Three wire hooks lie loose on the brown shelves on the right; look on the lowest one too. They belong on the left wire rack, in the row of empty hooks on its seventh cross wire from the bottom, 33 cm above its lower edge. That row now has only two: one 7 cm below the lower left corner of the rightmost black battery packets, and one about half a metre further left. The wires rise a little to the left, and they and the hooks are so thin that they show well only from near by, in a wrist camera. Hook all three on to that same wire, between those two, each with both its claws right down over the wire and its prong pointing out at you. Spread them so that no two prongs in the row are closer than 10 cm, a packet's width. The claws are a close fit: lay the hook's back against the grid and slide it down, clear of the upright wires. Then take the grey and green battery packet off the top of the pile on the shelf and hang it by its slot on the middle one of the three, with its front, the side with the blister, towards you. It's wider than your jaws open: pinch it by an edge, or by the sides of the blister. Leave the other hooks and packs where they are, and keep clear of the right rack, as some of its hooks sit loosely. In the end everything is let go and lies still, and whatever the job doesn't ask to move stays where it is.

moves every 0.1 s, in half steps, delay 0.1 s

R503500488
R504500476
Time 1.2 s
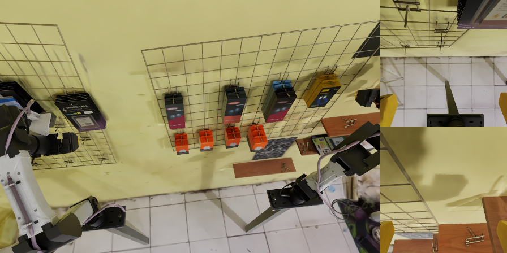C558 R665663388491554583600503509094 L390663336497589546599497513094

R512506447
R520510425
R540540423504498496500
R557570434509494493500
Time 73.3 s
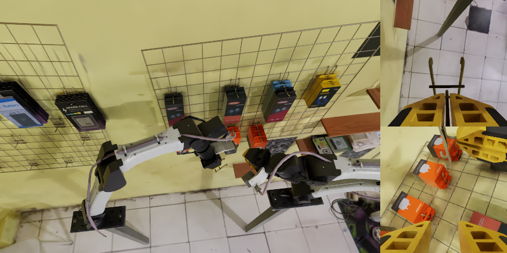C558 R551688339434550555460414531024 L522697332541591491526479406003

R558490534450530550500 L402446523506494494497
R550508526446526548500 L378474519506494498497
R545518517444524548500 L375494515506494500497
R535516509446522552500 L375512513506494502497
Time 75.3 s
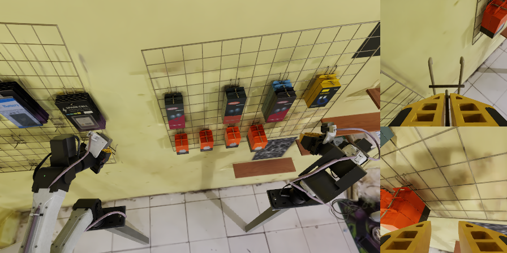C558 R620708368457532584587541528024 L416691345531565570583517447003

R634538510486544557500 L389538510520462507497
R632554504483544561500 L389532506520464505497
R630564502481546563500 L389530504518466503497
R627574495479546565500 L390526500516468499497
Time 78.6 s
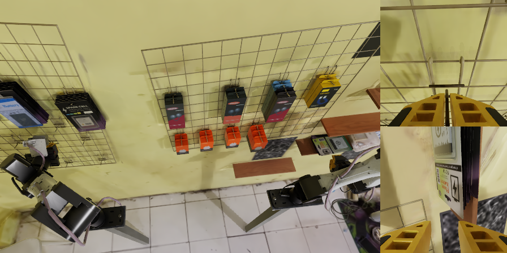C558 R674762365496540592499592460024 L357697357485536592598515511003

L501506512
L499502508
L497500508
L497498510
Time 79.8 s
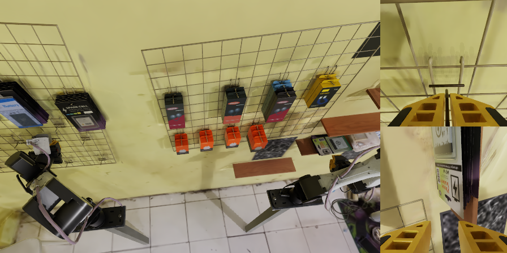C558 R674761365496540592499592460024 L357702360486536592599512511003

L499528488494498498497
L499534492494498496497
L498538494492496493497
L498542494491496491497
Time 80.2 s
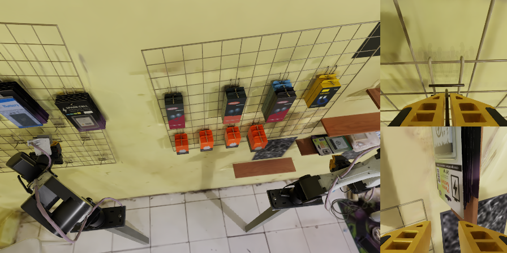C558 R674761365496540592499592460024 L357702360486534593599513510003

L499544490489496491497
L499544488489494491497
L499542486491496491497
L499542486491496491497
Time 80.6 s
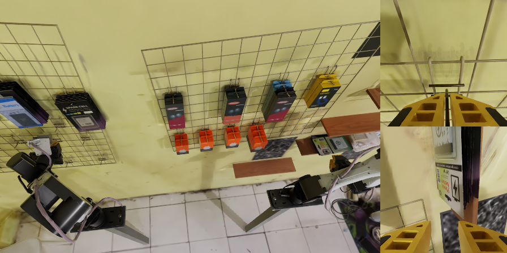C558 R674761365496540592499592460024 L357702360486534593599513510003

L501542486489496491497
L501542486489494491497
L499542486489494491497
L501542486489494491497
L501542490489494491497
L501542492489494491497
L500500500500500500497
L500500500
L498506500
L498510500
L496510498
L496510498
L496508498
L498510498
L498508500
L498508500
L496508498
L496508498
R502504504504502500500 L498502500500500500527
R502508506506502500500 L498496502502500502527
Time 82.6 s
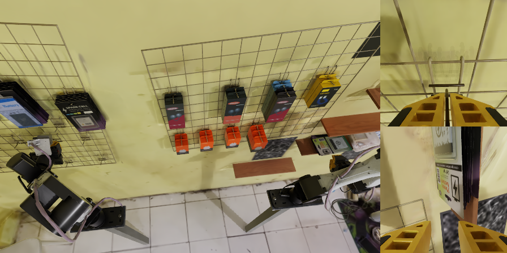C558 R674762365497539592500592461024 L357702360486534593599513510012

R497512508510502503500 L498488502504502504518
R493510508510500503500 L500476504506504506500
R493510510510500505500 L500476498506504506500
R495510512512500503500 L502476494506504506500
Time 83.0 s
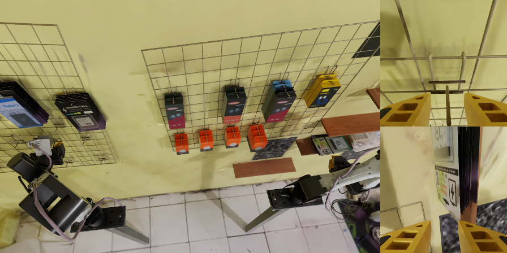C558 R674764366498535594500594465024 L357703360486535593599513510029

R497510514512500503500 L505474492506504506500
R493510516512500505500 L505474486508504507500
R495508516510500505500 L505474484508506507500
R495508514510498507500 L507478484506506506500
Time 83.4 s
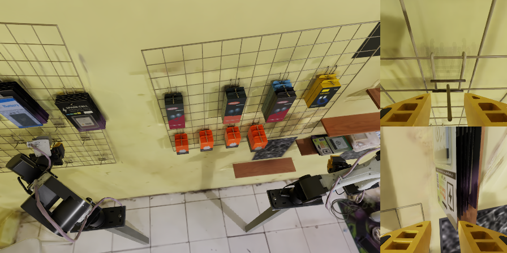C558 R674766368499529596502596471024 L356702358485534593599512511029

R495508516509498509500 L509478485506506506500
R497508516510500505500 L509478483505506508500
R495506516508500505500 L509480485506506506500
R493508514505500508500 L509480485505508508500
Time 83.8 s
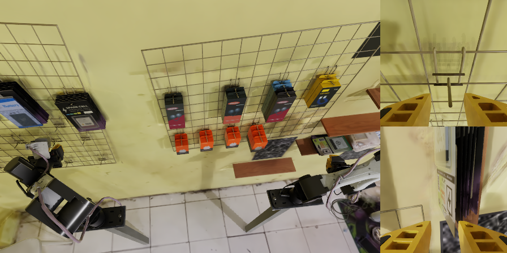C558 R674768369500524597502597476024 L357702356485534593599512512029

R497508516506500506500 L509478485505508508500
R497506514506500504500 L509478485505508508500
R495508516506500506500 L511478485505506508500
R495508516505500508500 L511478485505506508500
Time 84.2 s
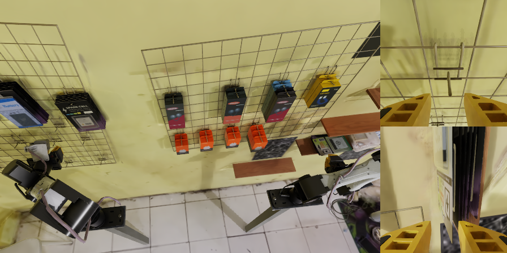C558 R674769371500521598502598479024 L357701353485534593599511511029

R497506514503498508500 L509478487505506508500
R497506514503500508500 L509480485505508508500
R499504516 L509480485505508508500
R495506516 L509478487505508508500
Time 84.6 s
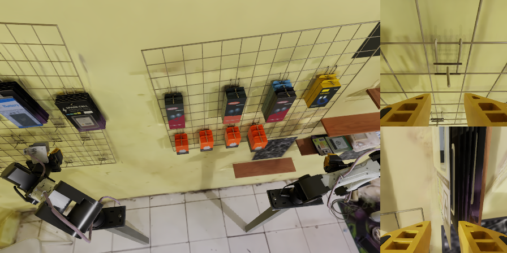C558 R674770373499518598502598482024 L357701351485534593599511512029

R495506516502500506500 L509478493505508508500
R501506518 L506478496505506508500
R501506516 L506476498505506510500
R501506514 L504478498505506508500
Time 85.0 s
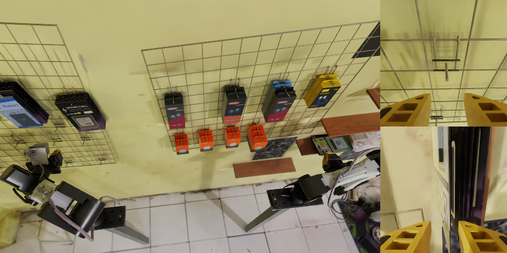C558 R673770375498516599500599484024 L358701350486534593599511511029

R503502508 L504478498505506508500
R506502506 L504478500505506508500
R506502504 L504480500505504508500
R506502504 L502484502504504506500
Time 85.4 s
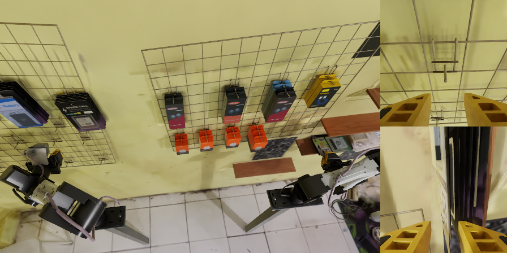C558 R673770376497516599498599484024 L359699350487533594599513509029

R506502504 L498490500
R504502504 L496494502
R504502502 L496494502
L496496502
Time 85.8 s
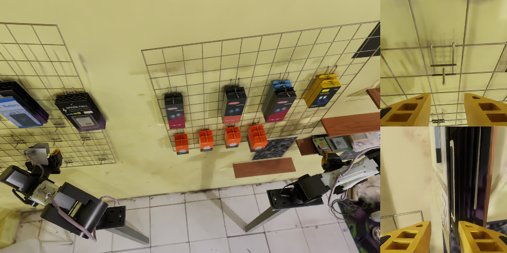C558 R674771376499517599499599483024 L359699349488532594599514508029

L496496502
hold
hold
hold
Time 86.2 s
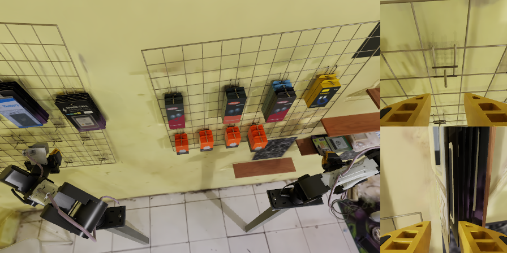C558 R674771376499517598499598483024 L359698350487531594599515508029

hold
hold
R498500500500500500476 L508500499498500502540
R498500500500500500476 L516500499498502504540
R498500500500500500494 L534498497495504510537
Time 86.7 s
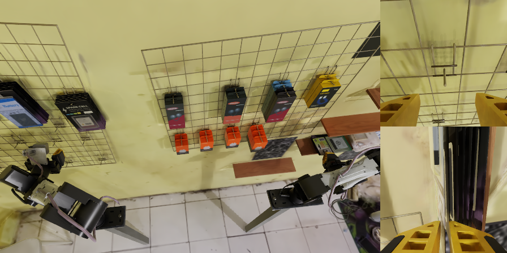C558 R674770376499517599500599483003 L359698349488532594599514508069

R498504500 L547500493493506516519
R498498498 L571508487488512523509
R498492498 L588522480484514529500
R498472498 L598534477482520533500
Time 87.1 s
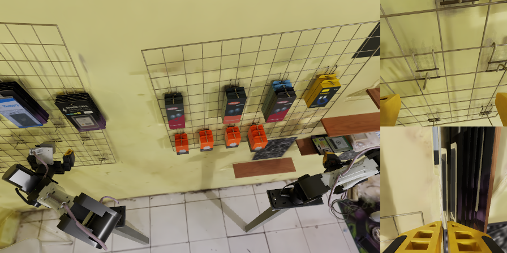C558 R674770376499517599501599483003 L370696348491535593598522501087

R498454500 L596540477479522535500
R505438486496502500498 L594538481482528533500
R510434473490502497498 L594536483482532531500
R513438459489502491498 L592526483482536527500
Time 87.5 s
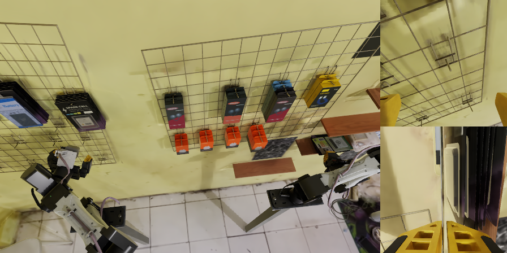C558 R672765375497521598492597479002 L389698345503542591591536480087

R520442449489502481498 L592514483484538525500
R510440453488500475498 L586492482488540523500
R501432462484498473498 L582476482492540522500
R478422476474492474498 L576472481495538518500
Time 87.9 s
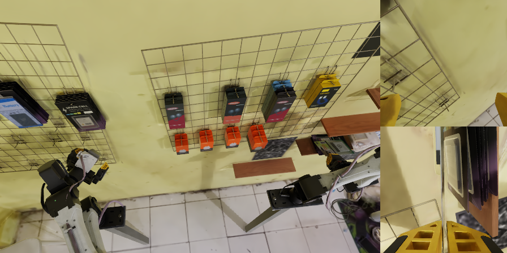C558 R670759368495531595485594469002 L408699342524551583578541453087

R461416483466488473498 L572472481495538516500
R431414483454482473498 L567472483495538514500
R405422483446476474498 L565474487493538512500
R383436477441470478498 L567480493491538509500
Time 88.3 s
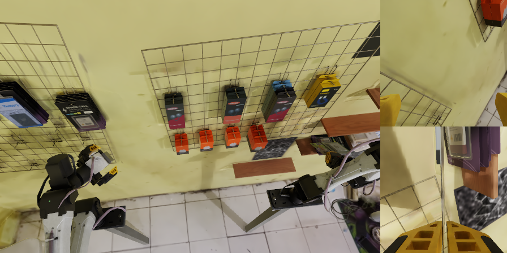C558 R656746365487554583488583445002 L422692338543554573558546432087

R378450471439468479498 L566480497491540509500
R378452467439464481498 L572482503493540508500
R380450465441460486498 L578480508495542508500
R390438464443462484498 L588484508497544508500
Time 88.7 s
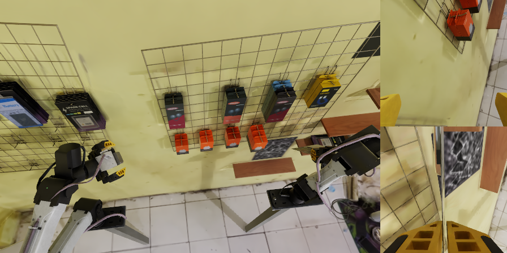C558 R631737360470578554506558419002 L436688338558559556536544417087

R402426467447462482498 L592486509499544508500
R422406470460466477498 L596488505499544508500
R428398471468468476498 L598488501501544508500
R425402460474470478498 L600488497505544508500
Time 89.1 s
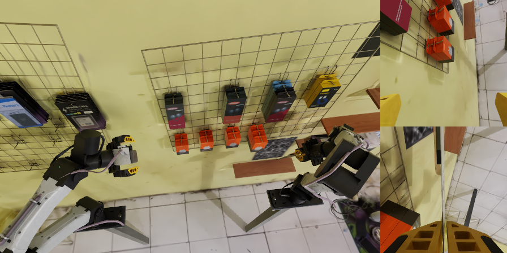C558 R609724352462591517532530410002 L453686339569562536510542410087

R421406456479472482498 L603488494507546509500
R414414448487474491498 L603486490509546509500
R406420445492474499498 L603486490511546509500
R394428442493476514498 L603482488516548507500
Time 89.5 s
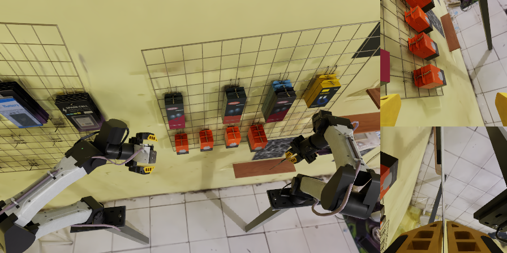C558 R593710340465594494555515418002 L471685338573566518483542411087

R382434439490476525498 L603480488518550505500
R370434440489474539498 L603484488520550505500
R360430438487468547498 L601486485520552505500
R357426453494462550498 L600494481520552505500
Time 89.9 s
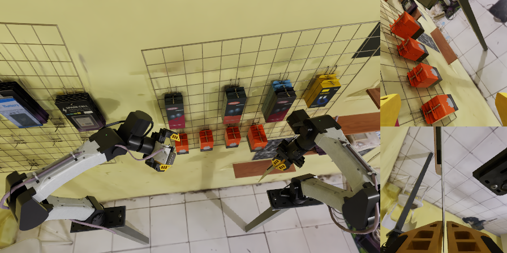C558 R574702329459588478572517433002 L489682337573568504460548422087

R354426467502458552498 L602500479520552503500
R355426479510458553498 L600512475518548501500
R359430480514456551498 L596522473516544501500
R379432477513462547498 L574530475510532501500
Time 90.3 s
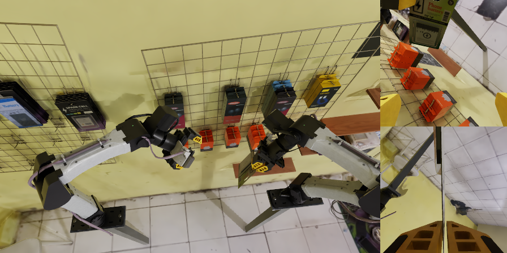C558 R550695326445578471581541458002 L506683335571570492441553439087

R400436473511466541498 L556534478506520500500
R428444475508474533498 L537528483502510498500
R447452478504480526498 L529522486
R465458483503488520498 L519518489
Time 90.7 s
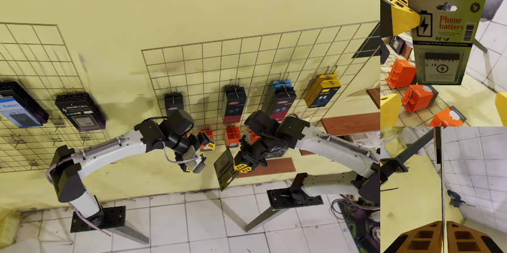C558 R536690323439572466579555473002 L513687333571569489437556446087

R473460488503490518498 L513518491
R482464493501494516498 L509516491
R486466495501496514498 L507514492
R488468495501496514498 L507512492
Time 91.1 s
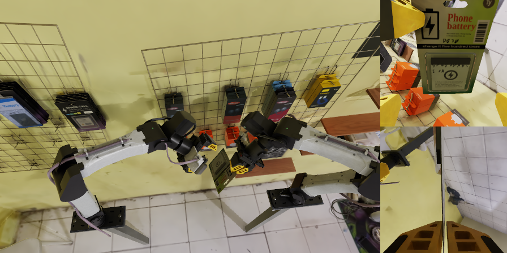C558 R534689322438570464579557476002 L514688333571569488437556446087

R490468497501496514498 L505512492
R490468497501498514498 L505512492
R490470497501498512498 L502512494
R492474497501498510498 L500512498
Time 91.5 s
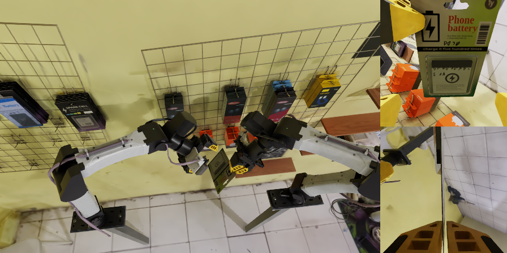C558 R533688321437569464578558476002 L515688332571569488436556447087

R496480498501498508498 L498510500
R500486498502498506498 L498508500
R500492498 L498508500
R500496500 L498508498
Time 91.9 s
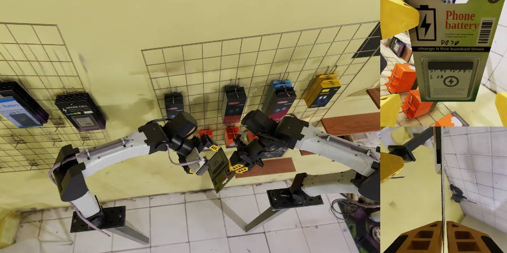C558 R533685321435567463576561477002 L515689332571569488437555446087

L498506498
L498504498
hold
hold
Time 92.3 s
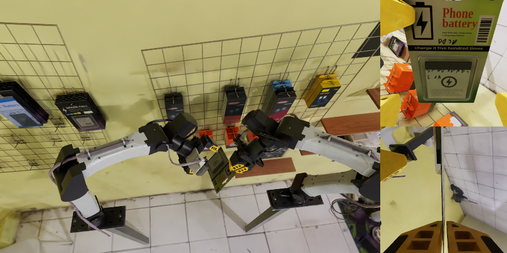C558 R533685321435567464576561477002 L515689332571570488436555446087

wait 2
L511508493502502498500
L521516488502504496500
L529524482
L529526484500502498500
L519520491
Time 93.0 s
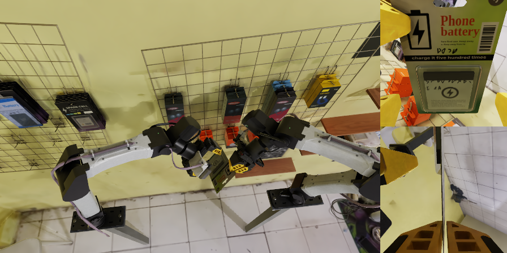C558 R533685321435567464576561477002 L520692329572568487436557448087

L516516495
L516512497500500500500
L516514495
L516510497
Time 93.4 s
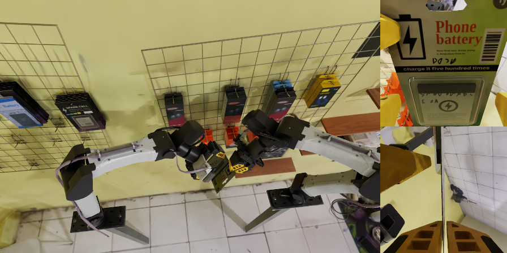C558 R533685321435567464576561477002 L522696328572568486436557449087

L514506497
L516506499502500498500
L514504499
L512504501
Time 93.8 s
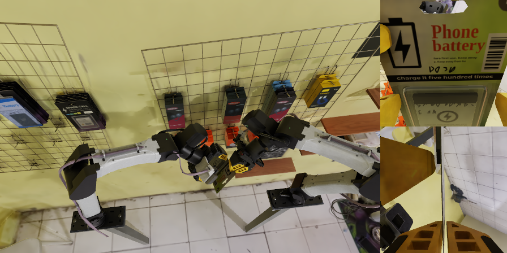C558 R533685321435567464576561477002 L524697328572568487436557449087

L510502501
L508498503
L506498502
L506498500
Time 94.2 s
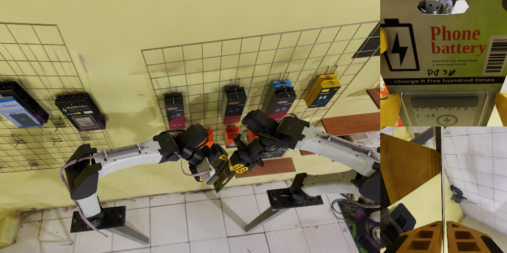C558 R533685321435567464576561477002 L525698328572568487436557449087

L506498500
L506498500
L506498500
L506498500
L504498500
L504498498
L504496498
L504496500
L504496500
L502496500
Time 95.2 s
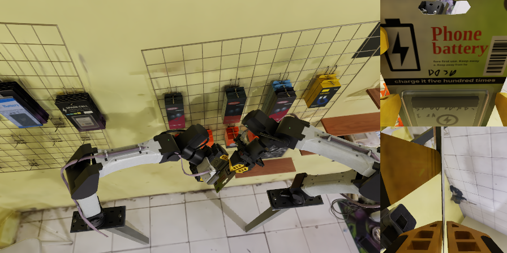C558 R533685321435568464576561477002 L525698328572568487436558449087

hold
hold
hold
hold
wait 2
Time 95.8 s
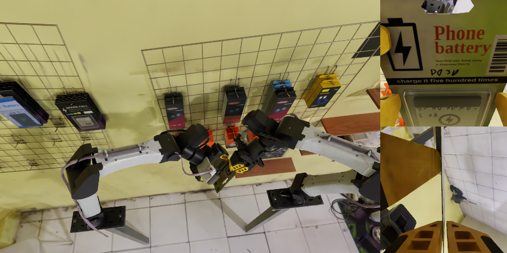C558 R533685321435567464576561477002 L525698328572568487436558449087

hold
hold
L500500498500500500466
L500500498500500500466
L498502498500500500483
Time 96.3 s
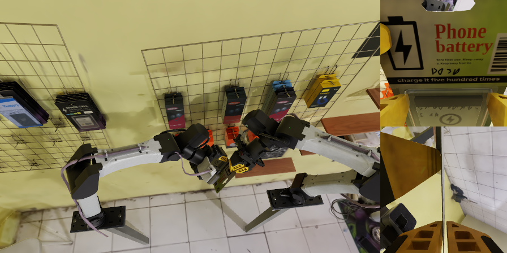C558 R533685321435567464576561477002 L525698328572568487436557449067

L500500500500500498487
L500500498500500498487
L500500498500500498487
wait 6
R500502500500500500522
R500502500500500500522
R502504500500500496514 L498502498
